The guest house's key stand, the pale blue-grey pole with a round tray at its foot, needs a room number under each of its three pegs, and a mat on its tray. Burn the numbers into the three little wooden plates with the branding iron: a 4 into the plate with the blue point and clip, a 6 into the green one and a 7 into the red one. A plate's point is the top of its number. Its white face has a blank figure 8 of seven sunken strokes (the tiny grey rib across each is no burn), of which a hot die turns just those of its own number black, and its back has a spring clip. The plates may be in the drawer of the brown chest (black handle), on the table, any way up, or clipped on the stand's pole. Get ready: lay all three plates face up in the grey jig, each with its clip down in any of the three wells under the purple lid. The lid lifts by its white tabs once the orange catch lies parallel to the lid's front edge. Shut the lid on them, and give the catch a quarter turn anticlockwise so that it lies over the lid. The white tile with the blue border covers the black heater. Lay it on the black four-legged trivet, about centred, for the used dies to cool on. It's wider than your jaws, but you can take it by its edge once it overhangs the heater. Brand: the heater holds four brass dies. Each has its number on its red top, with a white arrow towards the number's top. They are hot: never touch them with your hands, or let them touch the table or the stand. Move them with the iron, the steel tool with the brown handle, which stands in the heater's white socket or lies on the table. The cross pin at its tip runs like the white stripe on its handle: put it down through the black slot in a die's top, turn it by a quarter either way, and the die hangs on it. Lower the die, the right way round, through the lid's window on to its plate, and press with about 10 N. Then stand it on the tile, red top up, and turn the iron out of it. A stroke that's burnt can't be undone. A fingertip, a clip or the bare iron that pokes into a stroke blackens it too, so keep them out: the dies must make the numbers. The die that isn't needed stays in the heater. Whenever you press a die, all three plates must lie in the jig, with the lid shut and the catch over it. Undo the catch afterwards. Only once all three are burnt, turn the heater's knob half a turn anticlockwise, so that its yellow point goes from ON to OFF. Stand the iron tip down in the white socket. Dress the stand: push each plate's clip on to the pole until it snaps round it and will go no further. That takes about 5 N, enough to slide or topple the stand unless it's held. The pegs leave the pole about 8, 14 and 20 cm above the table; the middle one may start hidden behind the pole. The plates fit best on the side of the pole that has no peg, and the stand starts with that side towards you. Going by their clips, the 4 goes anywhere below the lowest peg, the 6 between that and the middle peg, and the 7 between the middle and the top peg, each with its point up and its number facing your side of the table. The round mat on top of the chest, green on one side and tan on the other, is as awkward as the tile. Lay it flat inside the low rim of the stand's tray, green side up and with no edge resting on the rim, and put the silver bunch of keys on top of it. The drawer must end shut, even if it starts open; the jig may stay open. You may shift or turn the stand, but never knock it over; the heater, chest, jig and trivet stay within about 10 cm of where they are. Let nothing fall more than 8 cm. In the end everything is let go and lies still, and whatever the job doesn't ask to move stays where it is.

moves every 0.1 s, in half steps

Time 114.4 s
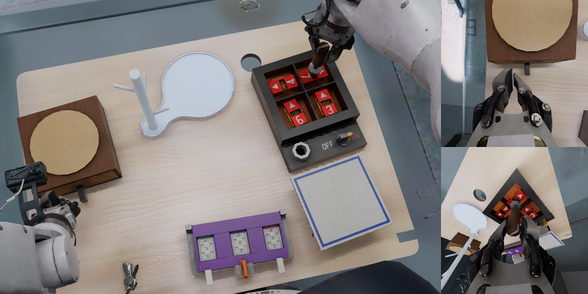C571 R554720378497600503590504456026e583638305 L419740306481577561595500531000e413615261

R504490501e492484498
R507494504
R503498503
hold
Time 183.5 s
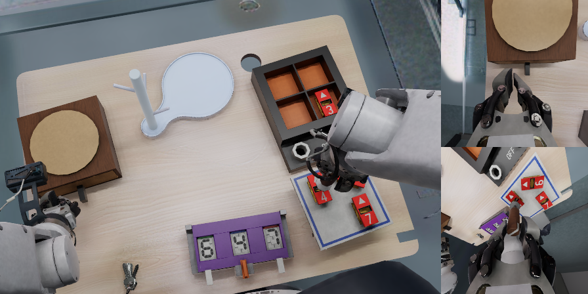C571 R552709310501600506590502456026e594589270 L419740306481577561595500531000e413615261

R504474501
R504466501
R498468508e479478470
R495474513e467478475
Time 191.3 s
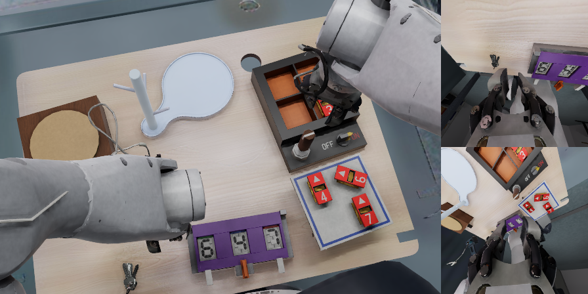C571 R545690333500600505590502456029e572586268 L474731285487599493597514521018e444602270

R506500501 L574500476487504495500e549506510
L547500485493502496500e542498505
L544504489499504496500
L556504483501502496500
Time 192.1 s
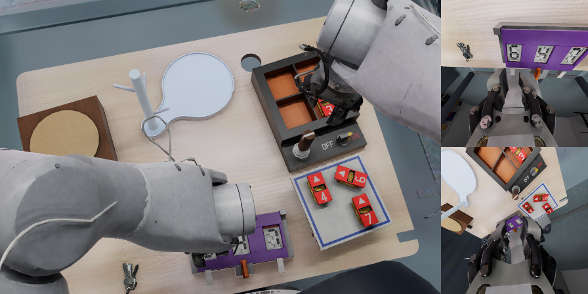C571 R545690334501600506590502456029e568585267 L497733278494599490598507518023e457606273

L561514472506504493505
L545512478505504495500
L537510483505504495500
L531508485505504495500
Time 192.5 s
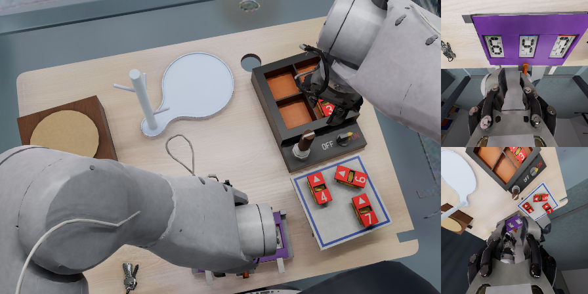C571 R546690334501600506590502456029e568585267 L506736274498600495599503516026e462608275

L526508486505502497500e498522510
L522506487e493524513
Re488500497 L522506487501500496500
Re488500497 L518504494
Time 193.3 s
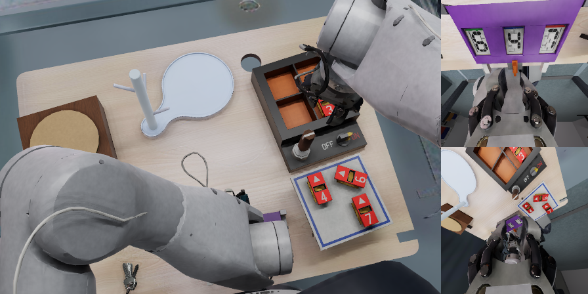C571 R546690333501600506590502456029e566585266 L512738272499600500599501515026e463613277

L508502494
L503500497
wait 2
R498502501e500502502
R494508507e502504509
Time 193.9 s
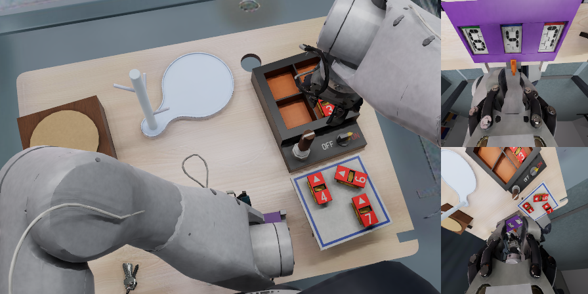C571 R545690334501600506590502456029e567585267 L513738271500600500599500514026e462614277

R489516512503502503500e508508517
R483526518505504505500e515510522
R481534520507504506500e519514530
R476540523506504508500e522520535
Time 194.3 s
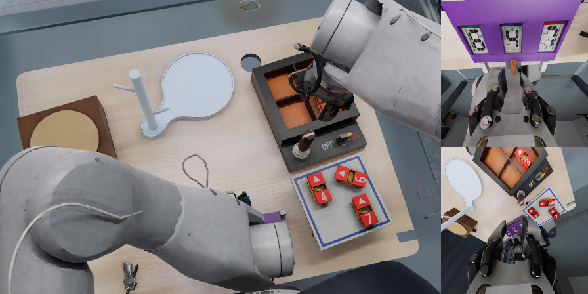C571 R543695338498599511588507453029e569588272 L513738271500600500599500514026e462614277

R473544524506506508500e527524540
R477548527508510508500e530528545
R479550526508514508500e534534546
R483554527508516508500e535538548
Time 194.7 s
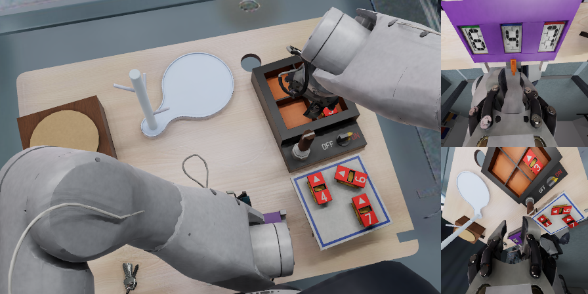C571 R539705345494598518583515446029e575594280 L513738271500600500599500514026e462614277

R488556524506518508500e537544549
R495556521507522506500e538548547
R504556517506524501500e540552545
R514558512502526500500e541556541
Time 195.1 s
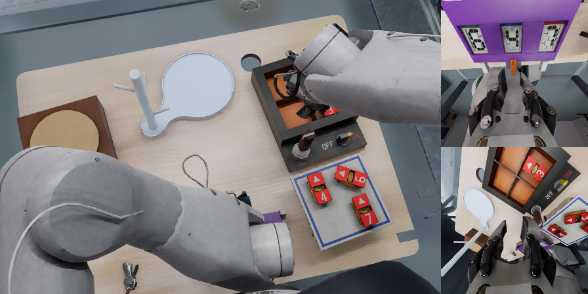C571 R540716350496597525573520434029e583603289 L513738271500600500599500514026e462614277

R523558506500528498500e540558537
R534556503501528496500e541558533
R538554495498528493500e540558529
R546550491496530491500e539558524
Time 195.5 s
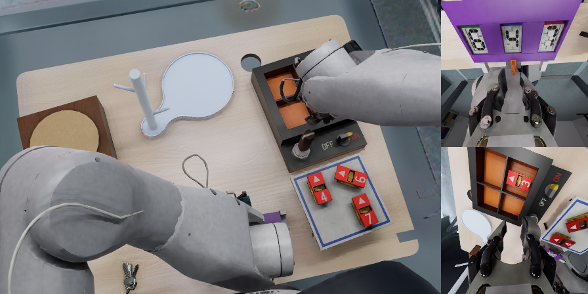C571 R549726350507597525558516420029e591614295 L513738271500600500599500514026e462614277

R549548486494528490500e539556518
R552544480495526488500e538554514
R553538476493524488500e534550511
R550534474493522488500e532544506
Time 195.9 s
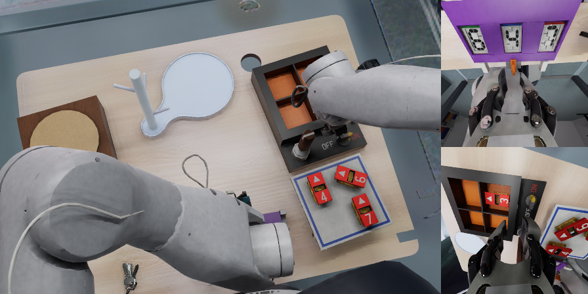C571 R559734347519596520545509411029e598624298 L513738271500600500599500514026e462614277

R548528475493518488500e528540503
R541524477492514490500e524534502
R534518480494512492500e518526501
R524512486495510495500e515518500
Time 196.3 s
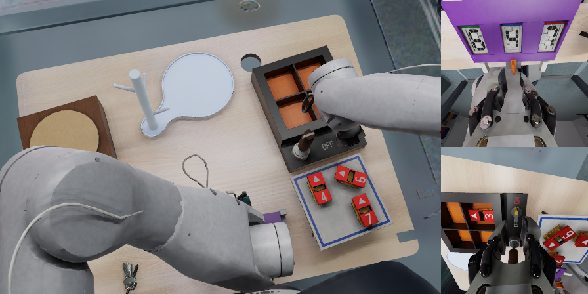C571 R568739342529595512535502406029e602631298 L513738271500600500599500514026e462614277

R515506491499506498500e508512500
R505504497e504504499
hold
hold
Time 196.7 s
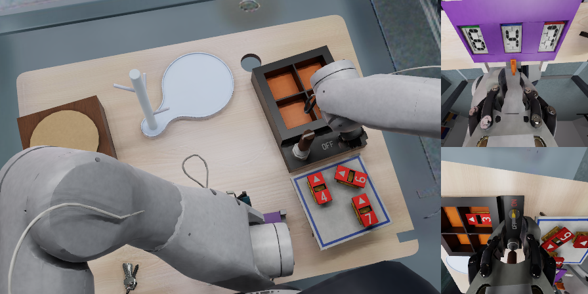C571 R570739341530595511532501405029e603632298 L513738271500600500599500514026e462614277

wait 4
R501508502
R501518502
R500514500
R500512500498500500493
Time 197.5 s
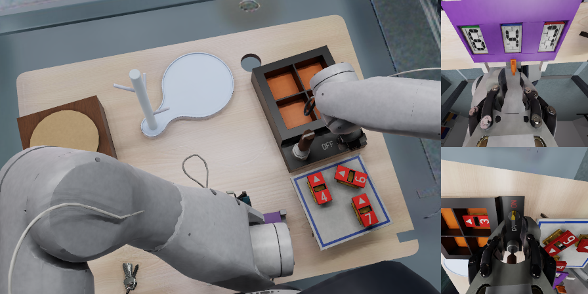C571 R570742341530595511532501405028e603633299 L513738271500600500599500514026e462614277

R501514502498500500493
R501516502500500500495
R502514500
R502514500
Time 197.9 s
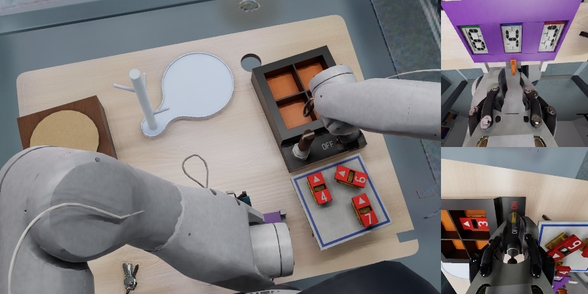C571 R571745342530595511532501405022e602635299 L513738271500600500599500514026e462614277

R502510500
R500506500498500500478
R500502500498500500478e504510499
R500500500500500500489e506508500
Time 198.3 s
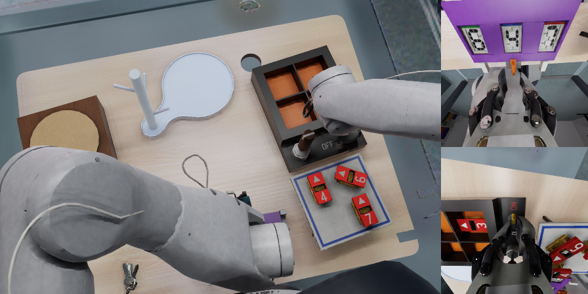C571 R571746341531595510533500405008e602636300 L513738271500600500599500514026e462614277

R500500500500500500492
R500500500500500500492
R500500500500500500492
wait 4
R500500500500484500492
R500500502500468500492
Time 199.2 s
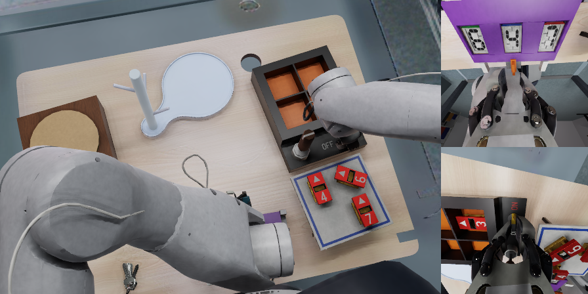C571 R571746341530595512537499407008e603636299 L513738271500600500599500514026e462614277

R498500501500462502492
R498500501500462502492
R500500502502462500492
R500500500502462500492e508480492
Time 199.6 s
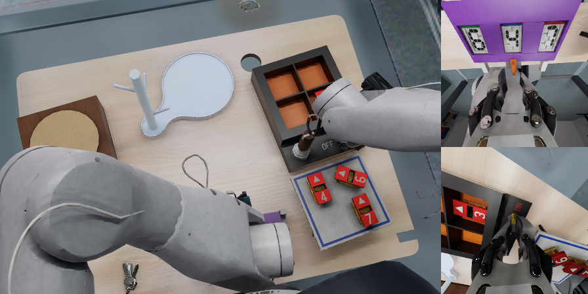C571 R571746342526595520563499422008e607636297 L513738271500600500599500514026e462614277

R498500500500464502492e502474492
R500500500500464500492
R500500500500462500492
R500500500500462502492
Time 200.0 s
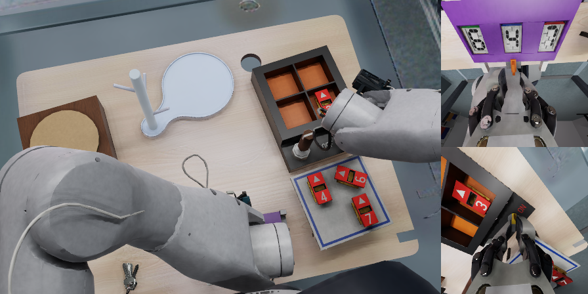C571 R570746342518595527584499446008e609632295 L513738271500600500599500514026e462614277

R500500500500462502492e487462495
R500500500502462500492e478454498
R502500500502462499492
R500500500500462500492
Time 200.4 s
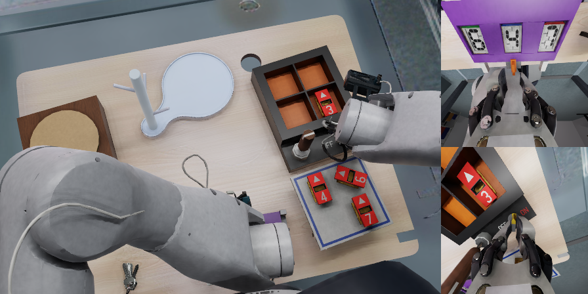C571 R570746342509595531596500472008e608626294 L513738271500600500599500514026e462614277

R500500500500462500492
R500500500500462500492
R500500500500462500492
R500500500500462500492
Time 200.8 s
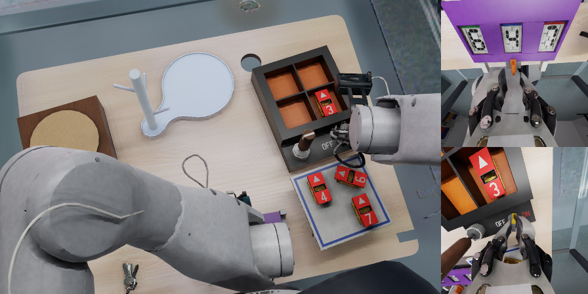C571 R570746342500595532600500500008e607622293 L513738271500600500599500514026e462614277

R500500500500460500492
R500500500500460500492
R500500500500462500492
R500500500500462500492
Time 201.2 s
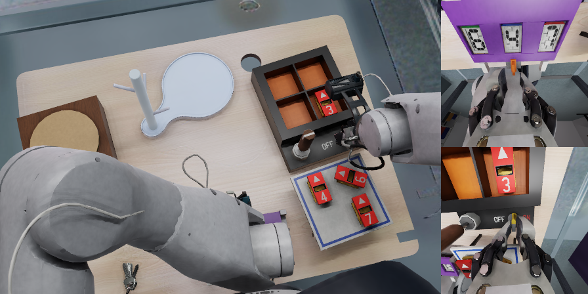C571 R570746342491595531596500529008e606619292 L513738271500600500599500514026e462614277

R500500500500462500492
R500500500500462500492
R500500500500462500492
R500500500500462500492e481492503
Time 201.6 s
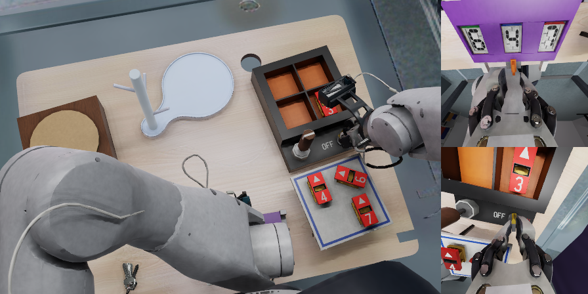C571 R570746342482595527583500555008e604618292 L513738271500600500599500514026e462614277

R500500500500462500492e480494505
R500500500500462500492
R500500502500462500492
R500500502500462500492
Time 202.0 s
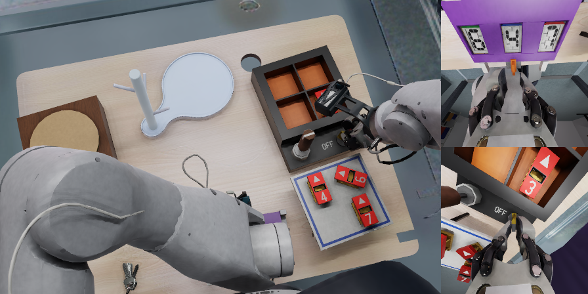C571 R569746342476595522567500575008e601617293 L513738271500600500599500514026e462614277

R500500500500462500492
R500500502500464500492
R500500502500462500492
R500500500500462500492
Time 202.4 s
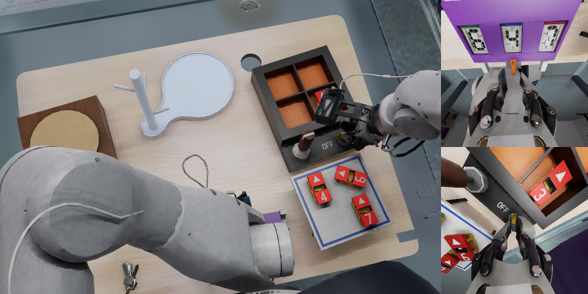C571 R569746342471595514542500591008e600618294 L513738271500600500599500514026e462614277

R500500502500462500492
R500500502500462500492
R500500502500464500492
R500500500500462500492
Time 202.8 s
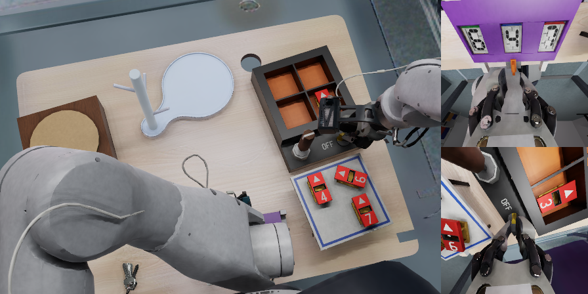C571 R569746341468595504511500599008e598620296 L513738271500600500599500514026e462614277

R500500500500462500492
R500500502500462500492
R500500502500462500492e483512510
R500500500500462500492e481512512
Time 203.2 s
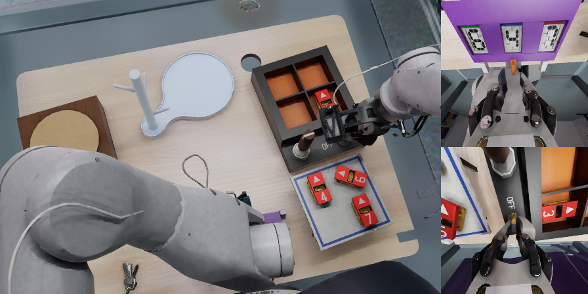C571 R569746341468595495482500598008e597622298 L513738271500600500599500514026e462614277

R500500500500462500492
R500500500500462500492
R500500502500480500492
hold
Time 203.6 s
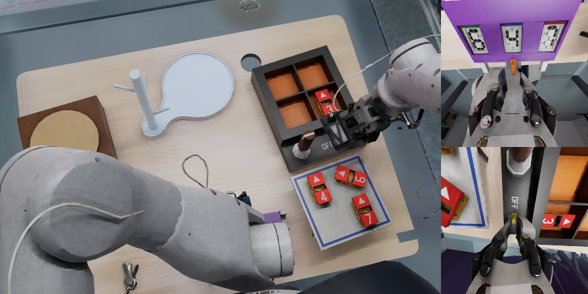C571 R569746341470595488463500593009e595624299 L513738271500600500599500514026e462614277

hold
hold
R498500500500500500516
R498500500500500500516
R500500500500500500513
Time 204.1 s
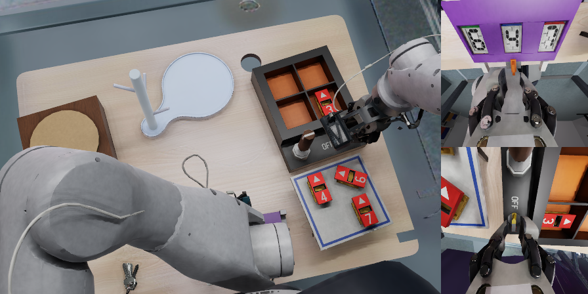C571 R569746341470595488463500593022e595624299 L513738271500600500599500514026e462614277

hold
hold
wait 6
R500490502 L500508502500500498496
R500480500 L500516502
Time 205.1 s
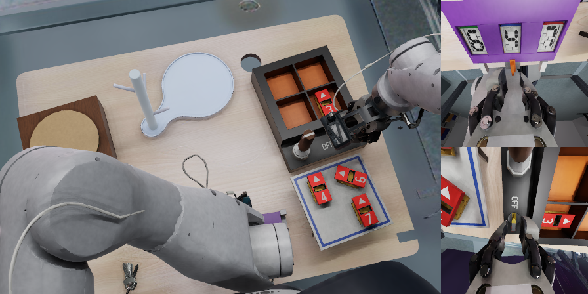C571 R569745341470595488463500593023e595624299 L513738271501600500599499514025e462615277

R500482500 L498514501
R500486500 L500512502500498500495
R502486499 L501512502e492520506
R502484500 L500512502e492522508
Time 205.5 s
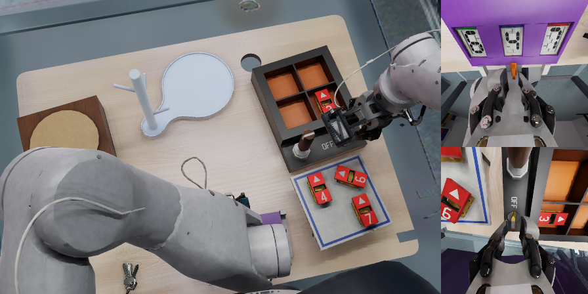C571 R569741341470595489463500593023e595621298 L513741271501600500599499515019e462618278

R502484499e486486498 L502512500
R502486499e484486498 L501512502
R504486499 L500512502
R504490501 L500508502
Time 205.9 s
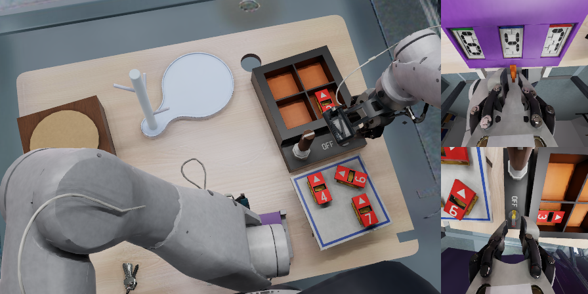C571 R569739341470595488463500593023e593619297 L513743271501600500599499515019e461620279

R502496500 L500504502500500500494
R502500499 L500502502500500500494e493508502
L500502500500500500491
L502502500500500500492
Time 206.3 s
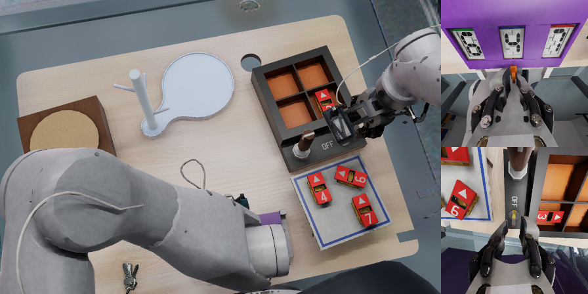C571 R569738341470595488463500593023e593619297 L513743271501600500599499515008e460621279

L502500500500500500494
L500500502500500500495
L500500502500500500495
L500500502500500500495
L500500502500500500504
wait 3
L502500500500536500500
L502500500500572500500
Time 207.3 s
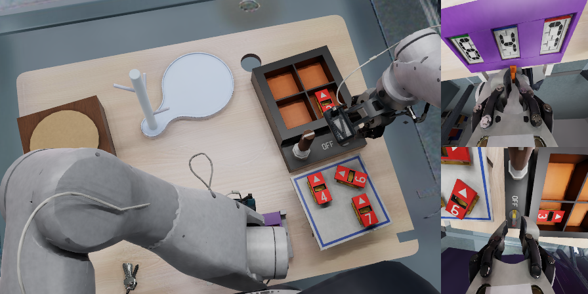C571 R569738341470595488463500593023e593619297 L513743271501600499600499503006e461621279

L500500500502582500500
L500500502502584500500
L500500502502586500500e530480489
L500500502502584500500e523486491
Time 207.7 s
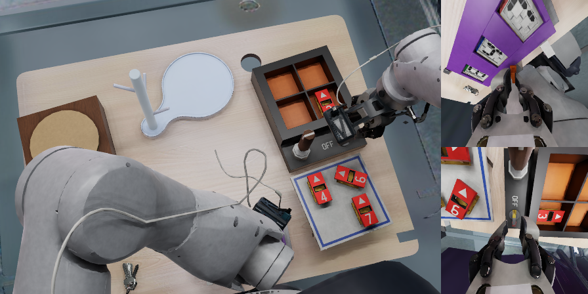C571 R569738341470595488463500593023e593619297 L513743271501600499582499443006e467616277

L502500500500582498500
L502500500500586500500
L500500502502586500500e521488491
L500500502502586500500e509496496
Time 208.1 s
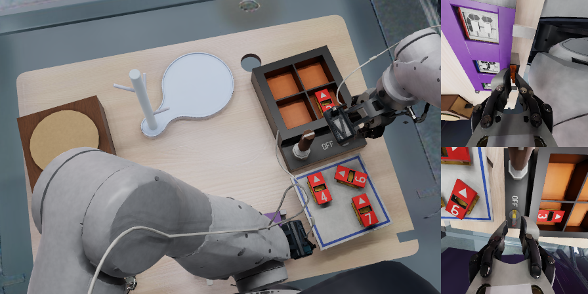C571 R569738341470595488463500593023e593619297 L513743271500600499531499405006e473612275

L502500500500546498500
L502500500500510500500
hold
hold
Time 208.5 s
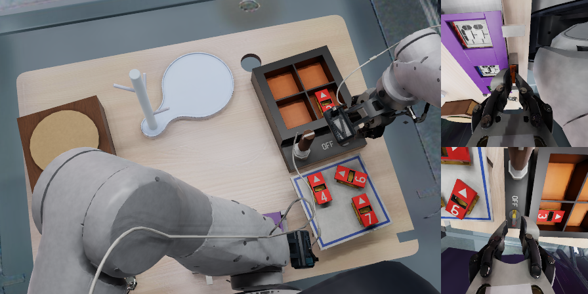C571 R569738341470595488463500593023e593619297 L513743271500600499513499401007e473612274

L502500500500500498517
L502500500500500498517
L500500500500500500512
hold
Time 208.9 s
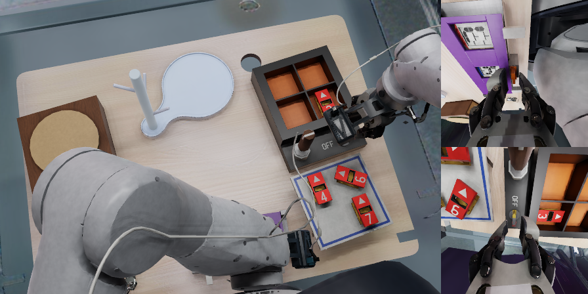C571 R569738341470595488463500593023e593619297 L513743271501600499512499401022e473612274

hold
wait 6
L500486500
L500472500
L500458500500494500500e456486503
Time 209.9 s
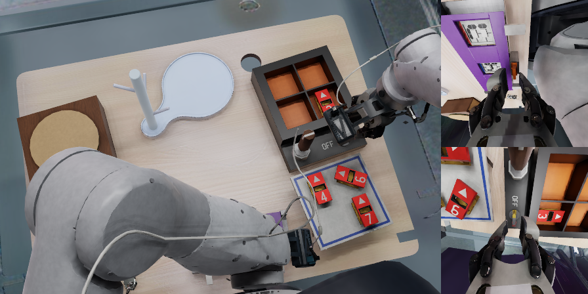C571 R569738341470595488463500593023e593619297 L512740271500600499513499401022e471609274

L497454497500486500500e443488504
L498464491501474496500
L495476488500466498500
L490482491500462498500
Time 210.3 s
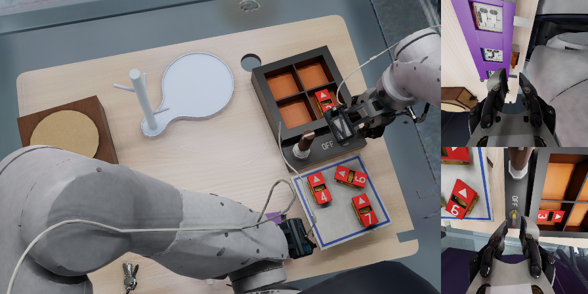C571 R569738341470595488463500593023e593619297 L511734270500600500530500405022e464608274

L489482493500462498500e457506506
L488488489500464498500e457512506
L487494484499462498500
L487500486499462498505
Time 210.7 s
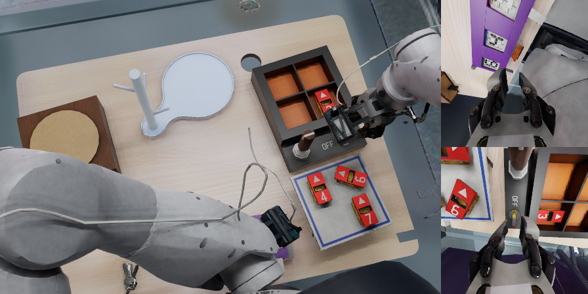C571 R569738341470595488463500593023e593619297 L508731269500600501556501417022e456609275

L485504488499464498505
L485506486500464498500
L483508485500462500500
L484510483499462498500
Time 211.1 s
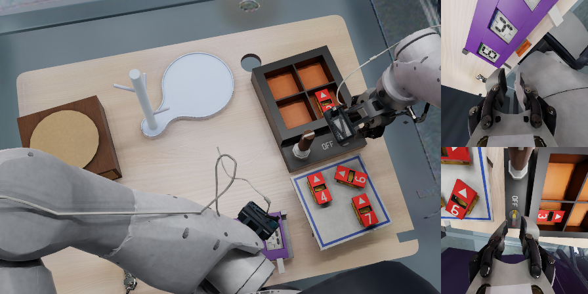C571 R569738341470595488463500593023e593619297 L503732268500600502579502439026e448614277

L485510486499462498500e477516502
L487512486499462498500e487512501
L483514494502464500500
L484518492500462500500
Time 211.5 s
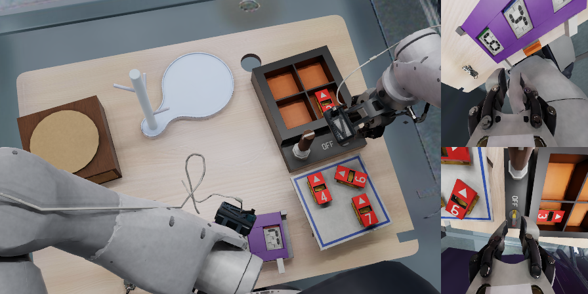C571 R569738341470595488463500593023e593619297 L500735266500600503593501463026e443618277

L489520487499462498500e484526504
L495522488499462498505e497516503
L489522495502466500505
L493514496502480500500
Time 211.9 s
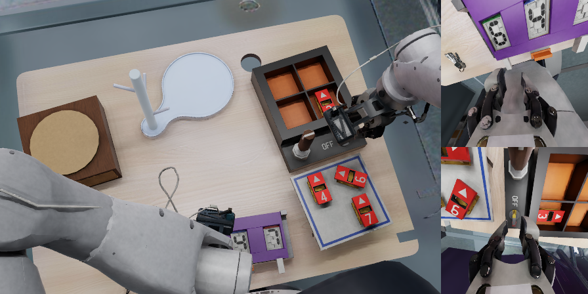C571 R569738341470595488463500593023e593619297 L498738265500600503599500487031e440623278

L493512494500482500500e514492502
L495514495498478500500e526480503
L489514501502480500500
L493508502502486500500
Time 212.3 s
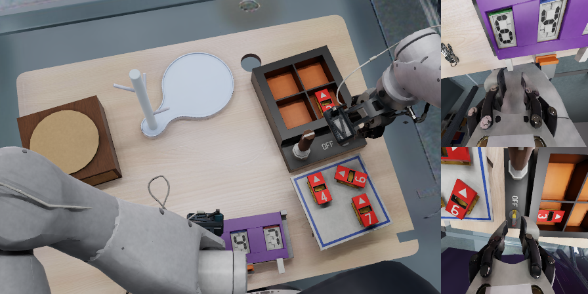C571 R569738341470595488463500593023e593619297 L497741265500600503600500502031e443622278

L495510497500486500500e516492502
L495512495500480500500e518492503
L489512501502482500500
L496506501502490500500
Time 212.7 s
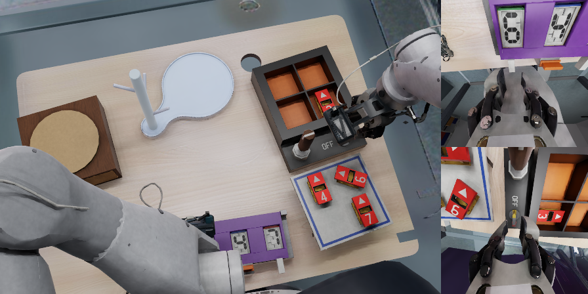C571 R569738341470595488463500593023e593619297 L496743264500600503599499513031e445622279

L499502498
hold
hold
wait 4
L498512500
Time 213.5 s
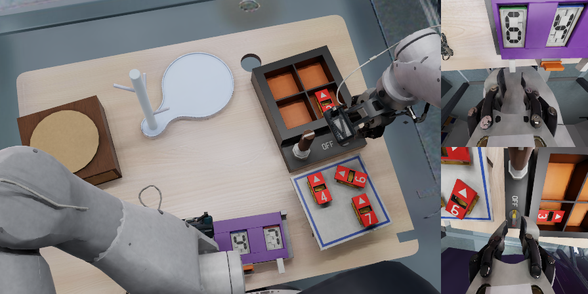C571 R569738341470595488463500593023e593619297 L496743264500600503599500515031e445623279

L498522500
L498518501
L498516501500500500495
L499516504500502500495
